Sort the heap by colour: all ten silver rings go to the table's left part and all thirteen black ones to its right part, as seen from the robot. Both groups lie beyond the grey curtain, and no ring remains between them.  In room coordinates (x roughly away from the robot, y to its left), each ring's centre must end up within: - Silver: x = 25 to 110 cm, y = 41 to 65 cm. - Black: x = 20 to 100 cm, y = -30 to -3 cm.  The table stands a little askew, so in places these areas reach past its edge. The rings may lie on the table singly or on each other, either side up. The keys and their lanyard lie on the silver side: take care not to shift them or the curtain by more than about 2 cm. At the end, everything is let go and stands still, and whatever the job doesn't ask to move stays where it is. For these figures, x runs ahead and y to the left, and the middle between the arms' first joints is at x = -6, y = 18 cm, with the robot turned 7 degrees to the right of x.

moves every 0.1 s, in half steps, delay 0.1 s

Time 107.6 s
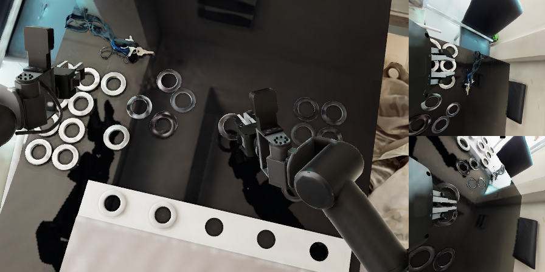C575 R529726316477574563596509525010e587671215 L424713348509574566599500487029e389671238

R744562396498542490491e581454357
R706532402500530488491e567440382
R654508423501520487491e550442416
R588500451500510490491e529460453
R530502479e510484481
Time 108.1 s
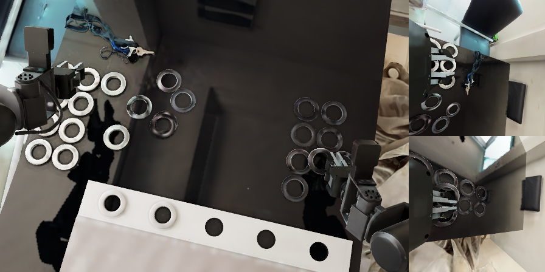C575 R581735296502574567600501496010e604661186 L424713348509574566599500487029e389671238

R503500495
hold
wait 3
L511516485500500502500e501506487
L544554444501500506500e505520454
L585594386500502508500e511530414
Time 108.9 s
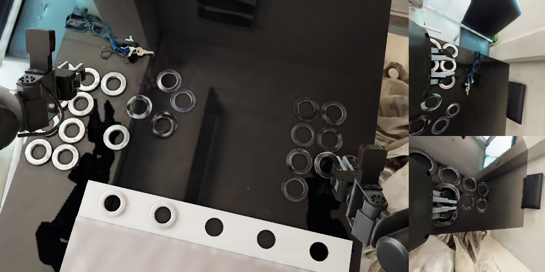C575 R583735294503574567600500495010e605659184 L425714346507573568599502487029e389672235

L619610333496502501500e515532383
L620590310494498493500e514522370
L600558322494494491500e512508381
L566530376494496491500e508500421
L531512444497498495500e505500464
